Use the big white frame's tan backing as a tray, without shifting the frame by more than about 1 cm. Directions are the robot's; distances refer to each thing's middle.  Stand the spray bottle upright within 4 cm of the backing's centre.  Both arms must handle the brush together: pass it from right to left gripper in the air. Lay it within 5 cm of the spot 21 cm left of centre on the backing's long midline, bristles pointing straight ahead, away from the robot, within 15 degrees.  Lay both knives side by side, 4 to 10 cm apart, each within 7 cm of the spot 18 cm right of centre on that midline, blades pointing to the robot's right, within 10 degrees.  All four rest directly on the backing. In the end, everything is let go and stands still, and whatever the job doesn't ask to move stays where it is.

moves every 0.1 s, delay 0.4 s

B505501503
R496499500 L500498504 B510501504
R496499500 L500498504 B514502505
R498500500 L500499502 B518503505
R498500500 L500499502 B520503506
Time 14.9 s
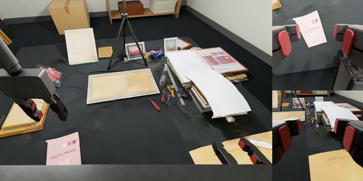C547 R610656307498537593600498503106e589568160 L391647333498600496600502500106e363582299 E500548

R498500500 L500499502 B520504506
B521504506
B520504506
B520504506
B520503506
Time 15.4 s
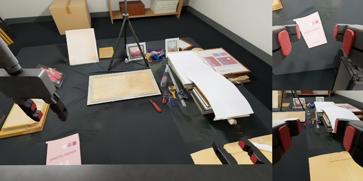C548 R610656310498537593600498503106e588568162 L391647337498600496600502500106e363582302 E500548

B520503506
B521503506
B521504506
B521504506
B521504506
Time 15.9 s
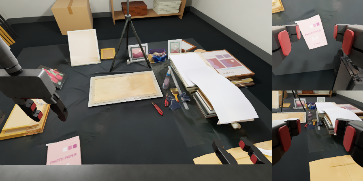C549 R611657305499537593600498502106e588570157 L392649334498600496600502498106e364583300 E500548

B520504506
B520504506
B520504506
B520503506
B521503506
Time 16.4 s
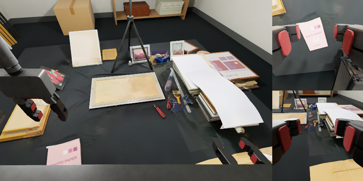C549 R611655305498537593600498503106e589567157 L392646332498600496600502500106e364581297 E500548

B521503506
B521504506
B521504506
B520504506
B520504506
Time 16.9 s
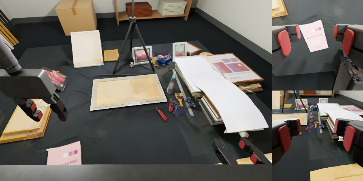C548 R610655306499537593600498502106e588567158 L392646334498600496600502499106e363581300 E500548

B520504506
B520504506
B520503506
B521503506
B521503506
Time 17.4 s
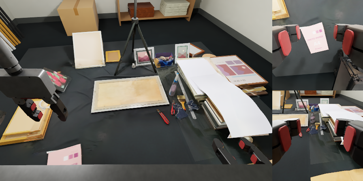C548 R606658304499537593600498502106e582570157 L388649334498600496600502498106e359584300 E500548

B521504506
B521504506
B520504506
B520504506
B520504506
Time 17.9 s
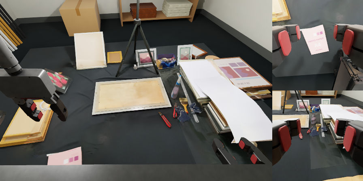C548 R610653307500537593600498501106e586565159 L392644338498600496600502497106e363579304 E500548

B520503506
B521503506
B521503506
B521504506
B521504506
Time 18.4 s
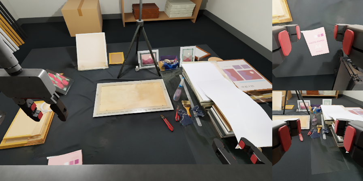C548 R609655307499537593600498502106e586567160 L391646337498600496600502498106e362581302 E500548

B520504506
B520504506
B520503506
B520503506
B521503506
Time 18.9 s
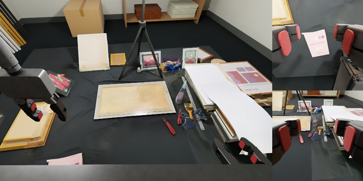C548 R612656311500537593600498501106e588568164 L394647342498600496600502498106e365582308 E500548

B521504506
B521504506
B521504506
B520504506
B520503506
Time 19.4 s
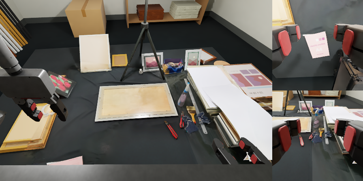C549 R612655306498537593600498503106e590568158 L393647333498600496600502500106e365581298 E500548

B520503506
B520503506
B521504506
B521504506
B521504506
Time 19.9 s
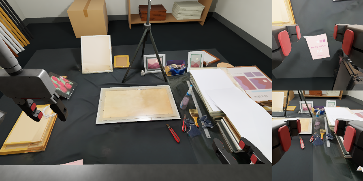C548 R611655306499537593600498502106e588568159 L393647336498600496600502498106e364582301 E500548

B521504506
B520503506
B520503506
B520503506
B520503506
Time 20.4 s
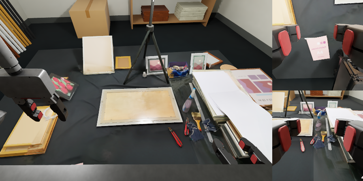C548 R611655306500537593600498501106e586568159 L393647338498600496600502497106e364582304 E500548

B521504506
B521504506
B521504506
B521504506
B520503506
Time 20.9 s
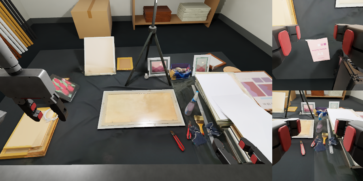C548 R609654306499537593600498502106e586566159 L391645336498600496600502498106e362580302 E500548

B520503506
B520503506
B520503506
B521504506
B521504506
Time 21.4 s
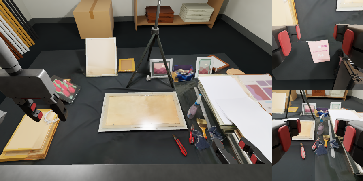C548 R611656312499537593600498502106e588568164 L393647341498600496600502499106e364582306 E500548

B521504506
B521504506
B521503506
B520503506
B520503506
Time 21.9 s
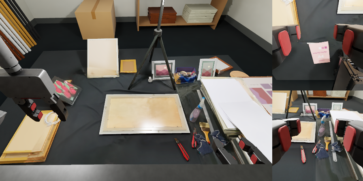C548 R612655308498537593600498503106e591567160 L394646335498600496600502499106e366581300 E500548

B520503506
B521504506
B521504507
B521504507
B521503506
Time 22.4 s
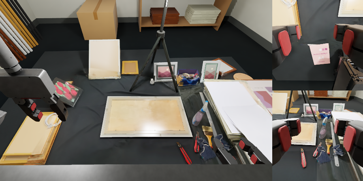C548 R612658308498537593600498503106e590570160 L393649336498600496600502499106e365584301 E500548

B521503506
B520503506
B520503506
B520504506
B521504506
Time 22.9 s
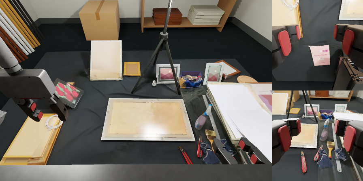C548 R612652308499537593600498502106e588564161 L393643338498600496600502498106e365578304 E500548

B521504506
B521503506
B521503506
B520503506
B520503506
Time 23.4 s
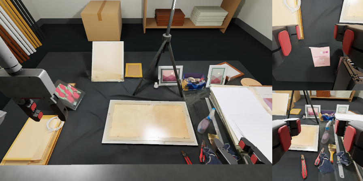C548 R611654307500537593600498501106e586566159 L393645339498600496600502497106e364580305 E500548

B520503506
B521503506
B521503506
B521504506
B521504506
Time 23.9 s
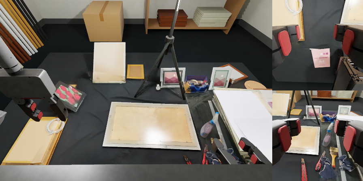C548 R611653310499537593600498502106e587565162 L392644339498600496600502499106e364579305 E500548

B521504506
B521503506
B520503506
B520503506
B520503506
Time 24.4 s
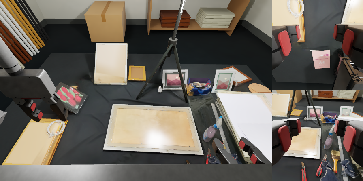C548 R611656303499537593600498502106e588568156 L393647333498600496600502498106e364582299 E500548

B520503506
B521503506
B521503506
B521504506
B521504506
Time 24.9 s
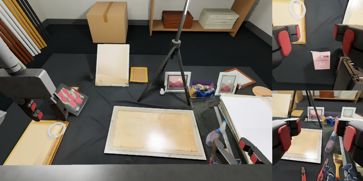C548 R613649308499537593600498502106e590562161 L394641337498600496600502499106e366576303 E500548

B521504506
B516503504
B511502503
B506501502
hold
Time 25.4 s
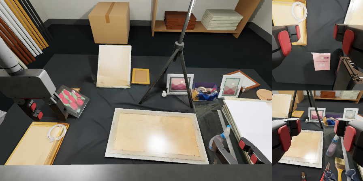C548 R612654309499537593600498502106e589566161 L394645339498600496600502498106e366580304 E500548

hold
hold
hold
R499513500
R499526500
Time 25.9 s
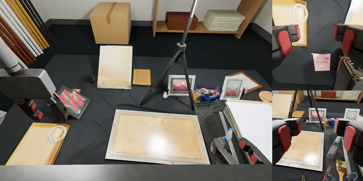C549 R612654306499537593600498502106e589568159 L393646335498600496600502499106e365581301 E500548

R499540500
R498552499e489544514
R498556501e488549519
R499560501
R497561498493499499500
R498560499486499497500
R496554491478498496500e508501500
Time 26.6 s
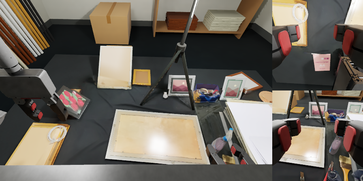C549 R611675305498537593600498502106e588582162 L393646335498600496600502499106e365581301 E500548

R495548484473497495500e531493493
R496541477472497494500
R495534474473496495500
R497528468472496495500
R492526463471495496500
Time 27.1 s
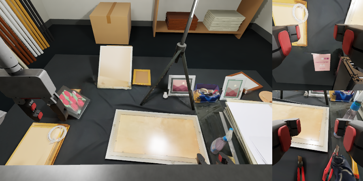C549 R609707303499563578600495506106e597595170 L393646335498600496600502499106e365581301 E500548

R497520459471494496500
R493516459472494497500
R488516454473495498500
R489512459476496498500
R490510466484497500500e504518538
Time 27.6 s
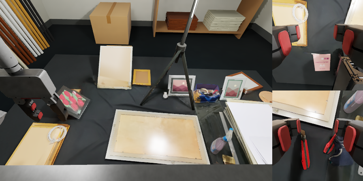C549 R604722286500593537598494517106e634603185 L393646335498600496600502499106e365581301 E500548

R492507476490498500500e510505524
R497504488495499500500
R499501498
R500500500
hold
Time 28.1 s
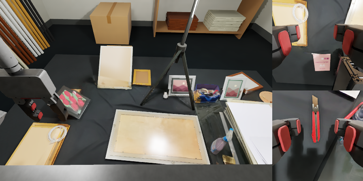C549 R599728268500600503597499525106e637619207 L393646335498600496600502499106e365581301 E500548

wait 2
R500507499500500500460
R499515499500500500460
R499515500
R501513500500500500488e508497504
R500510500500500500488e509497506
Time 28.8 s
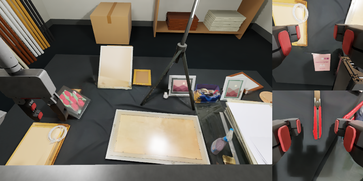C549 R598730266500600500597500526050e638619210 L393646335498600496600502499106e365581301 E500548

R500507500501500500517
R500503500
hold
R500500500500500500514
hold
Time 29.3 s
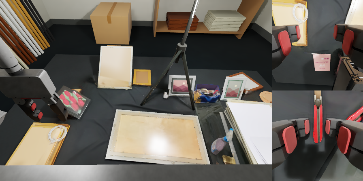C549 R598736266500600500597500526056e639619210 L393646335498600496600502499106e365581301 E500548

hold
R500500500500500500515
hold
hold
R500499500500500500511
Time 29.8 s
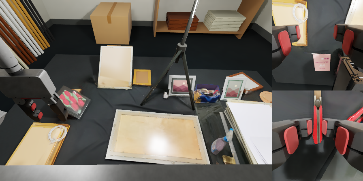C549 R598736266500600501597500526058e640619210 L393646335498600496600502499106e365581301 E500548

hold
hold
R500500500500500500511
hold
hold
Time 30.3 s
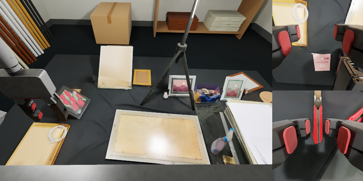C549 R598737266500600501597500526047e640619210 L393646335498600496600502499106e365581301 E500548

R500500500500500500511
R500502500500500500495
R500503500500500500495
R500503500500500500495
R500503500500500500495
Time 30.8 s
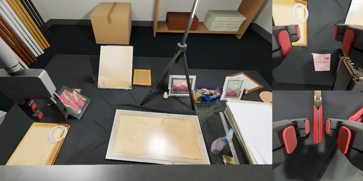C549 R598736266500600501597500526057e640619210 L393646335498600496600502499106e365581301 E500548

R499503500500500500495e505499506
R500503500500500500495e506499507
R501502501500500500495
R500502500500500500495
R500503500500500500495
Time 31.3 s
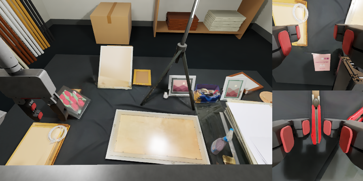C549 R598738266500600501597500526023e640618210 L393646335498600496600502498106e365581301 E500548

R500503500
R500503500
R500503500
R500502500
hold
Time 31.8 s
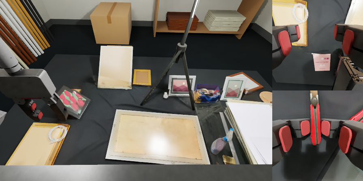C549 R599740266501600501597499526008e641618212 L393646335498600496600502499106e365581301 E500548

Re503499504
Re503499504
R499499500
R500500500
R500500500
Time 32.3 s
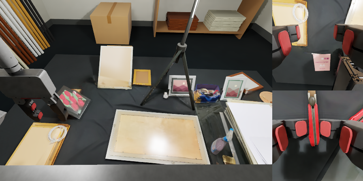C549 R599740266501600501597499526003e641618212 L393646335498600496600502499106e365581301 E500548

R499498500
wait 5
R500492501
R500484503
R500472506
R499464508
R500466523500508500500
R501469537500516500500
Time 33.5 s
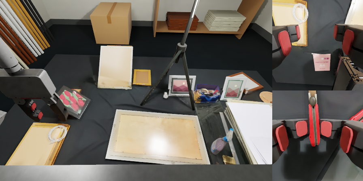C549 R598738266500600501597500526003e642618213 L393646335498600496600502499106e365581301 E500548

R501480545501523500500e468524527
R499491545501527500500e463522525
R498495541501529501500
R500496536501528500500
R499497535501528500500
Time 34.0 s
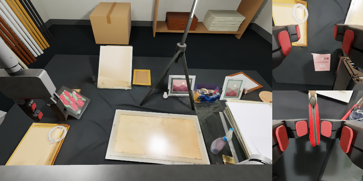C549 R599722278501600501599499510003e638623222 L393646335498600496600502499106e365581301 E500548

R498497534501529501500
R498498532501528501500
R496497533501528500500e469505524
R496498531501528500500e469503524
R494498532501529501500
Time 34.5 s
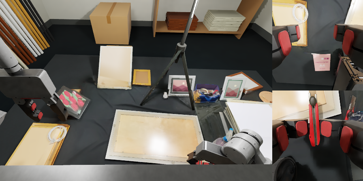C549 R598720298501600502591500458003e622631235 L393646335498600496600502499106e365581301 E500548

R493499531501529501500
R492498532501528501500
R491499532501528501500
R490500532501528501500
R488499535501528501500
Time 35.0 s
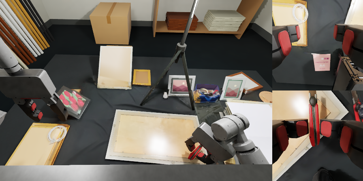C549 R597719314501600503556502417003e608632248 L393646335498600496600502499106e365581301 E500548

R487499536501528501500
R484501539502528501500e490487531
R482502542502528501500e492484534
R481506545501521501500
R478509550501513500500
